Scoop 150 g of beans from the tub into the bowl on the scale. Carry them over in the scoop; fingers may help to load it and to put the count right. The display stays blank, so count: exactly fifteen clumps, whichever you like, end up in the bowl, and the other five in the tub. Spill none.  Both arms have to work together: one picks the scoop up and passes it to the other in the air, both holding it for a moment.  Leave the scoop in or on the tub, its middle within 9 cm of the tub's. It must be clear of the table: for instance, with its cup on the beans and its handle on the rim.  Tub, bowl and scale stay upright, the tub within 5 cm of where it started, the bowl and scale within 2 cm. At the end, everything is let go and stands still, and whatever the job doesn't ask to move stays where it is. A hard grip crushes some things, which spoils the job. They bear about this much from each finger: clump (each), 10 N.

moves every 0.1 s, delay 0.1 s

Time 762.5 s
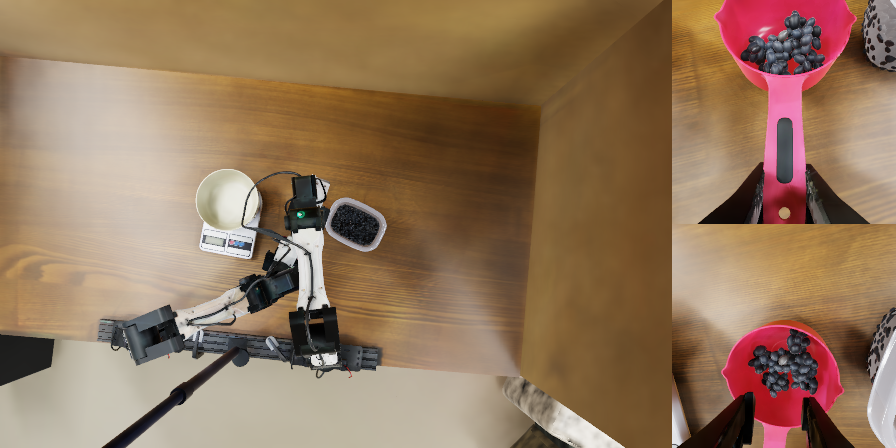C586 R482807276494597522594513469025 L474826258523576561592503461020

R546490482507497487500
R548499482504497485500
R534500489502497489500
R534497490503496489500
R538496488504496488500
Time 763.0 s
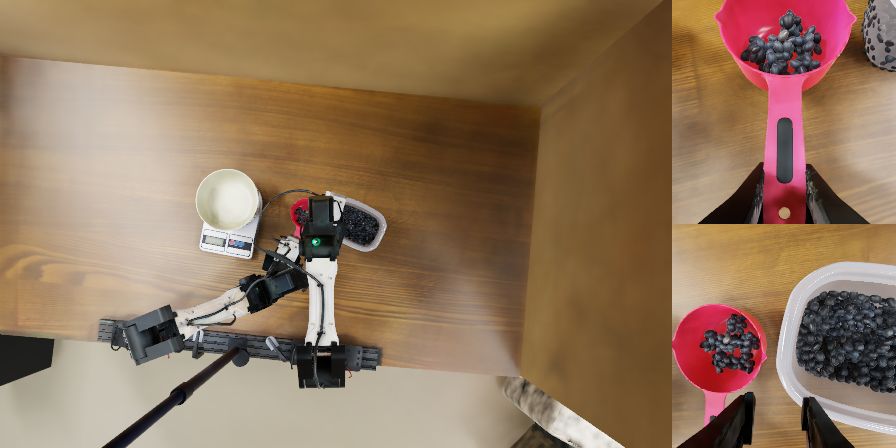C586 R495805268504596528596504471025 L474826258523576561592503461020

R542496484504497487500
R534495489503497489500
R529497491502497490500
R526498493501497491500
R526498492501497491500
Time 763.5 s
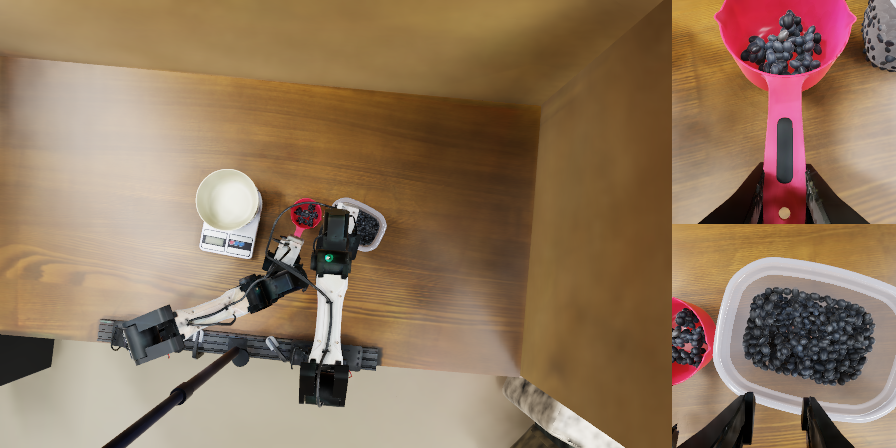C586 R506805262514594531596495473025 L474826258523576561592503461020

R523497494502498492500
R520498495502498493500
R518498496501498494500
R517499497501499494500
R516498498501499495500
